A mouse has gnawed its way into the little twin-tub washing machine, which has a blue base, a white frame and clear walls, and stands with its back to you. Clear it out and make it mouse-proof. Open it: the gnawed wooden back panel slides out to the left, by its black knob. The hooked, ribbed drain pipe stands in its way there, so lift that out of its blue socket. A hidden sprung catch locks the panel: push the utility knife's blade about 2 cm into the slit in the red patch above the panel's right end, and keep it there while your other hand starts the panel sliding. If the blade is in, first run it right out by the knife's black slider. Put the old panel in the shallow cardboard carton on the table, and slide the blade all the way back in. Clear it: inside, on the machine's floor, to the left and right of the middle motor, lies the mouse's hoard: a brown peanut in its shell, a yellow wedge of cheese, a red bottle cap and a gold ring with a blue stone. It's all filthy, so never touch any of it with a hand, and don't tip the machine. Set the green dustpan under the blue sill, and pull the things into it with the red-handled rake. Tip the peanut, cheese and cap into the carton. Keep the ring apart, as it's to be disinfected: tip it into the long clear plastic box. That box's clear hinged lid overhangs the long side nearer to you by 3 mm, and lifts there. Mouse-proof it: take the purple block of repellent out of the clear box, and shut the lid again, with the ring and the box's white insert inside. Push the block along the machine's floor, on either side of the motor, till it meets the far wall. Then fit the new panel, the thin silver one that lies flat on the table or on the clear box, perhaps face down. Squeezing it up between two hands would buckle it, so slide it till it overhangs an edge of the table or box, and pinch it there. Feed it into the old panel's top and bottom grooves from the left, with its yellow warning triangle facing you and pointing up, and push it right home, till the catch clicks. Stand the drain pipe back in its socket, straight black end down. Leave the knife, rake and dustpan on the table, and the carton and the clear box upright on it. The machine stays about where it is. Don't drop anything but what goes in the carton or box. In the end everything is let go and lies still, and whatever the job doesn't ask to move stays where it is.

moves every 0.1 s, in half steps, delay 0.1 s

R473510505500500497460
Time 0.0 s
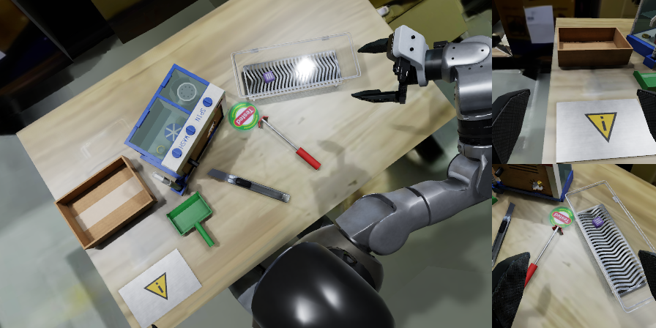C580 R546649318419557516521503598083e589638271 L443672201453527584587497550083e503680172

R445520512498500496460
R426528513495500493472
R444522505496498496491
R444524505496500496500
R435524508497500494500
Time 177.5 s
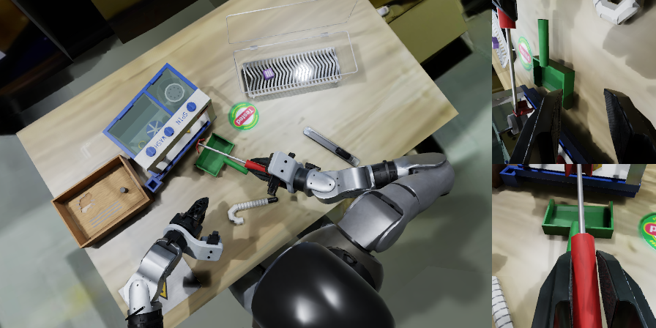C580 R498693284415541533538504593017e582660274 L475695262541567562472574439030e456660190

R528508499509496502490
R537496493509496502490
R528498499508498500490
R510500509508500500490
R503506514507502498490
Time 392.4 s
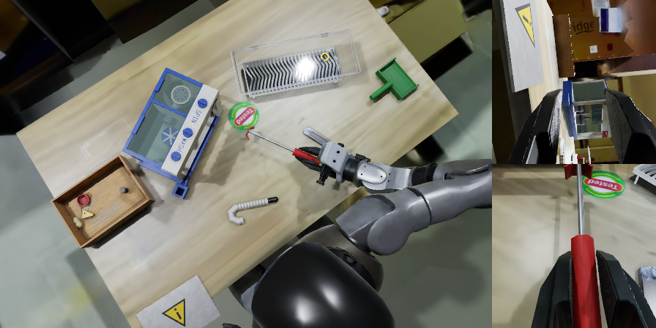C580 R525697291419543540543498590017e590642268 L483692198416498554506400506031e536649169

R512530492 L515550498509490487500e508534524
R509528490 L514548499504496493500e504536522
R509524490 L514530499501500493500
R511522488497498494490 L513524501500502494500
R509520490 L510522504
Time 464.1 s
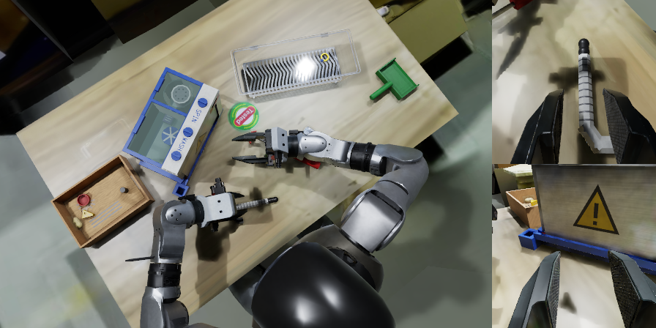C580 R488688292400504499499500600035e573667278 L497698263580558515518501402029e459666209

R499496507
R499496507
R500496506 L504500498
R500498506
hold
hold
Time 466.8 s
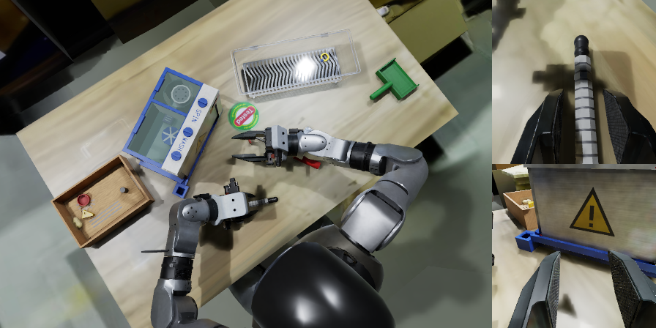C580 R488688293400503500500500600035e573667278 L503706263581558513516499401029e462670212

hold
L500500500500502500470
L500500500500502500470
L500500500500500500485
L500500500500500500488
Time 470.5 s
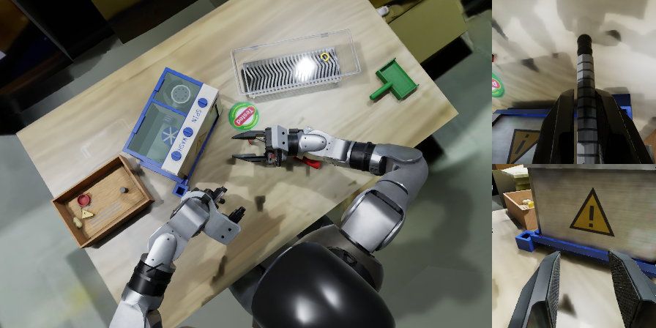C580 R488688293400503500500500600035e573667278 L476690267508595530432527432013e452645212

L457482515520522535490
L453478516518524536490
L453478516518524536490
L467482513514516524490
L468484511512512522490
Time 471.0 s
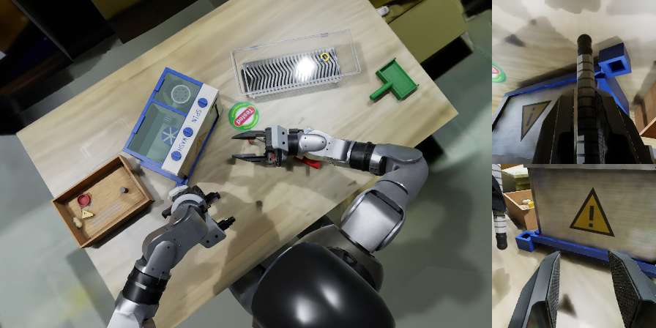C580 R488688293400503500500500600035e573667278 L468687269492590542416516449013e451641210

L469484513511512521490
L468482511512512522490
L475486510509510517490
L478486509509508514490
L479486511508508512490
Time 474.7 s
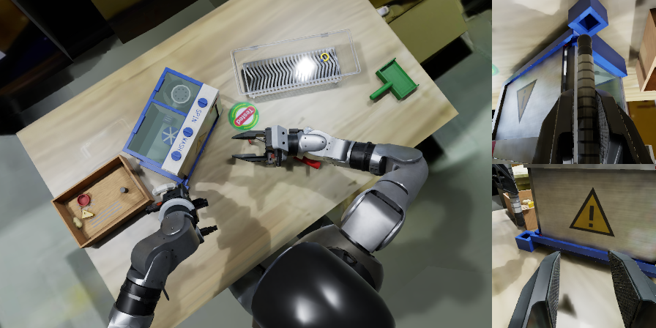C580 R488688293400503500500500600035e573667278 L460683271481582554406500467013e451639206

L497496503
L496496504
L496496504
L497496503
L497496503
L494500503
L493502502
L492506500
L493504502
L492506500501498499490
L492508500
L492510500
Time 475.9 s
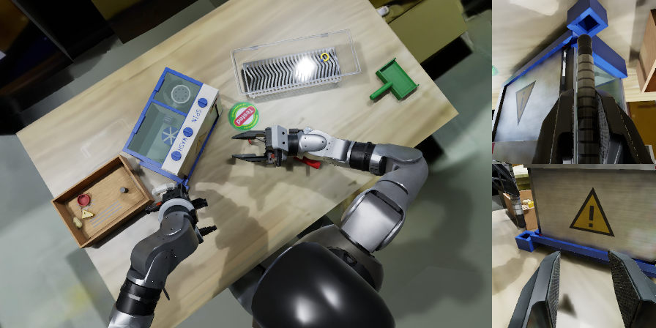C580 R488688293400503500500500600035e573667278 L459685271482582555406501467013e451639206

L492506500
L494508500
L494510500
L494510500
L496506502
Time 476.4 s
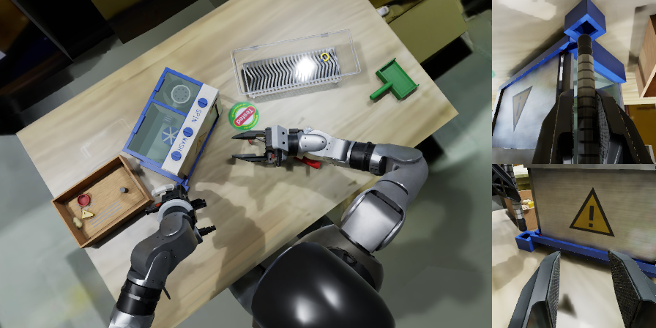C580 R488688293400503500500500600035e573667278 L459686271481582555406501467013e451640206

L499504501
hold
hold
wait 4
L497504500
L499508499
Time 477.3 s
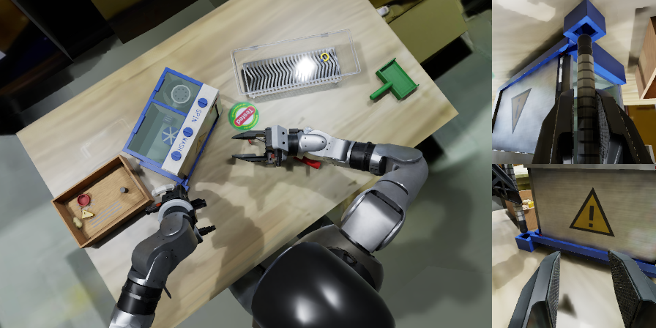C580 R488688293400503500500500600035e573667278 L459687271481582555406501466013e451641206

L500508500
L501508501
L501510501
L500508500
L499508501
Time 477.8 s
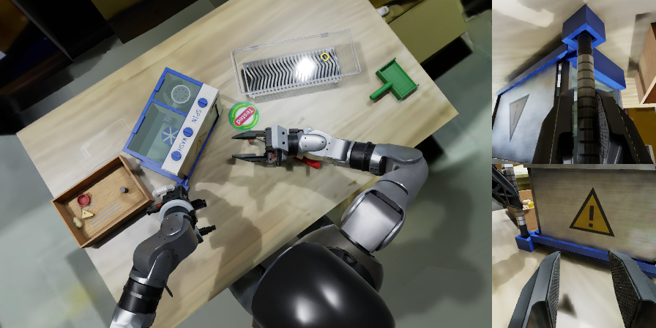C580 R488688293400503500500500600035e573667278 L458689271481582555406501466013e451642206

L499508501
L500508500
L500508500
L500510500
L500508500
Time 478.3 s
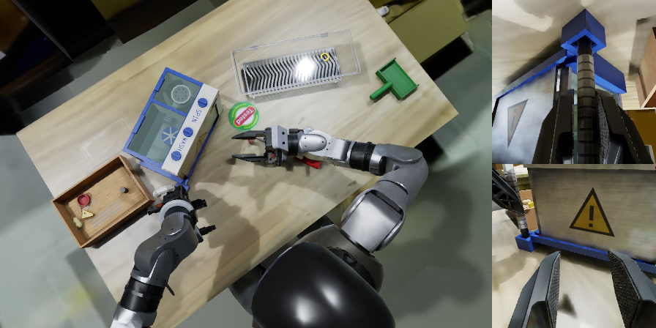C580 R488688293400503500500500600035e573667278 L458691271481581555406501466013e451643206

L500508500
L500510500
L500510500
L500504500
hold
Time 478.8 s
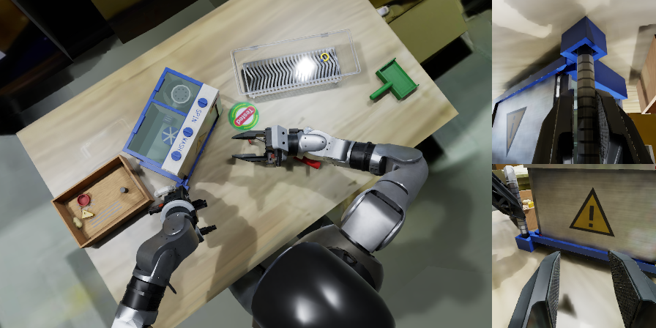C580 R488688293400503500500500600035e573667278 L458693271481582555406501466013e451644206

hold
hold
L500500500500500500520
L500500500500500500520
L500500500500500500515
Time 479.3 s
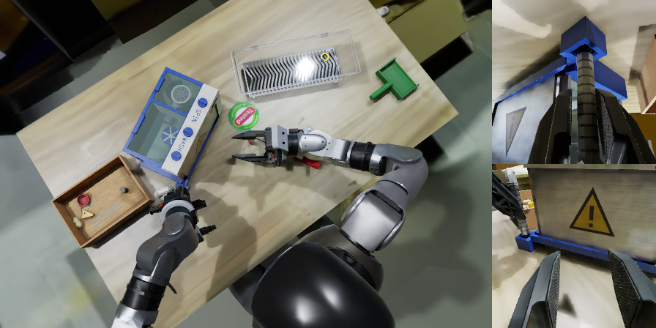C580 R488688293400503500500500600035e573667278 L458693271481581555406501466023e451644206

hold
hold
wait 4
L505470480
L513440460
L523442448
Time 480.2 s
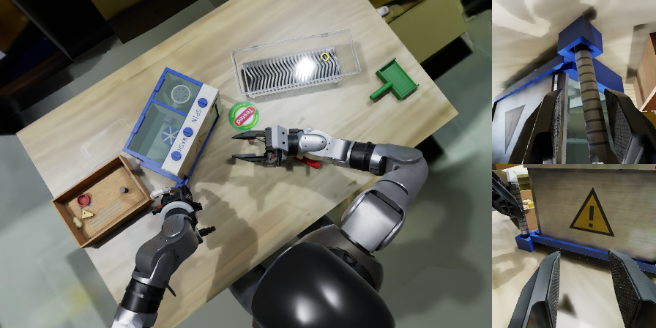C580 R488688293400503500500500600035e573667278 L458690269480581555406500465031e451643204

L529464454498504496500
L525484461497502494500
L517490475
L513492480
L510494480
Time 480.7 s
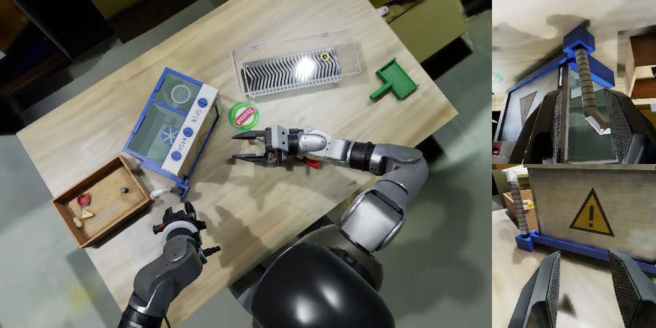C580 R488688293400503500500500600035e573667278 L461684261481582554406501466031e451638196

L508494480
L509496484
L508498486
L508500486
L505498486
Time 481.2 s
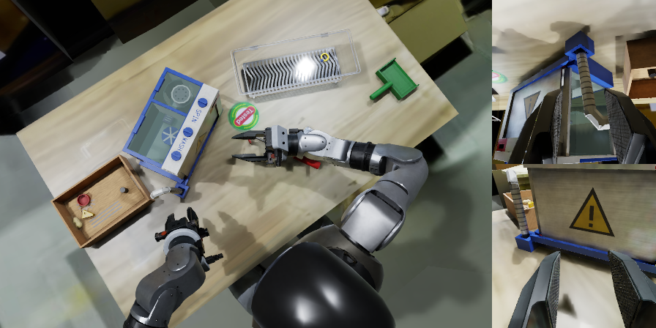C580 R488688293400503500500500600035e573667278 L463682257481582555406501466031e451637193

L505498486
L505498488501500499500
L505500491
L504500496
L501502499
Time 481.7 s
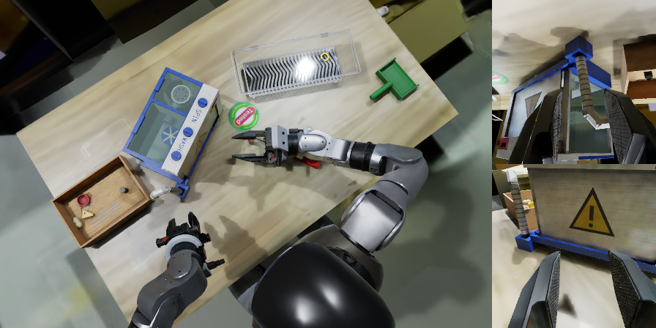C580 R488688293400503500500500600035e573667278 L463682255481581555406501466031e452637191

L499502499
hold
hold
hold
hold
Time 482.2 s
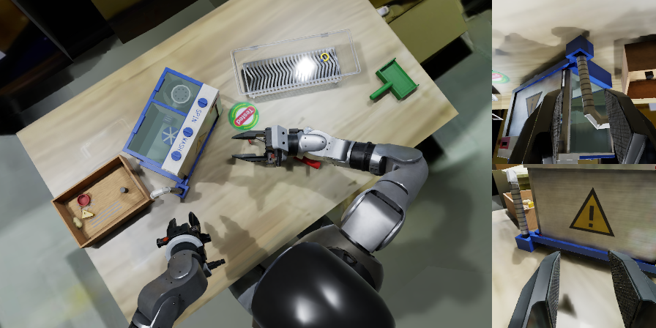C580 R488688293400503500500500600035e573667278 L464682255481581555406501466031e452637191

hold
hold
hold
hold
hold
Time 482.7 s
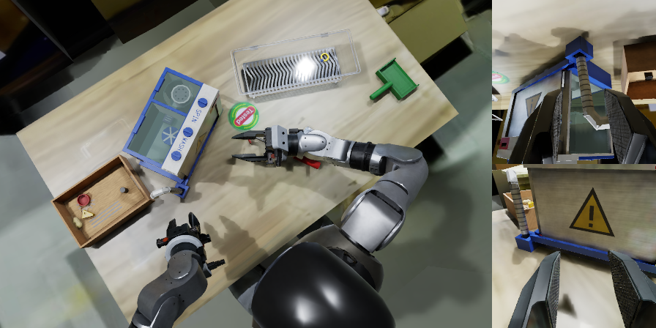C580 R488688293400503500500500600035e573667278 L463682255481581555406501466031e452637191

hold
hold
hold
hold
hold
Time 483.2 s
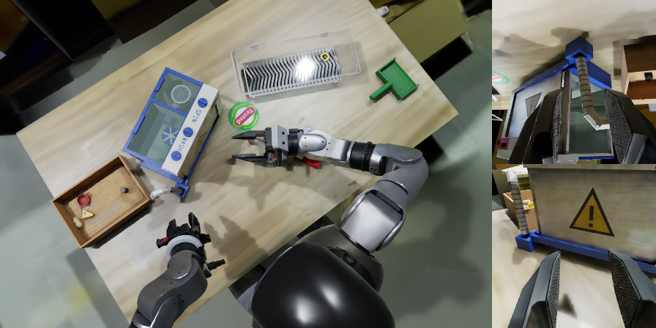C580 R488688293400503500500500600035e573667278 L463682255481581555406501466031e452637191

done
